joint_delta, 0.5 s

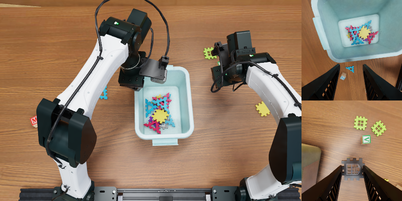R joints 7 100 70 -40 -2 -8, 386 -199 104, 32 6 -94, 25 -97 2, 44. L joints -23 113 104 -80 6 74, 341 81 174, -1 -12 -99, -99 13 0, 51. Camera 13 33 896, 34 1 -94, 0 -100 -1

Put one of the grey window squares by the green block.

R464612429673490528494 L419609457603578739499
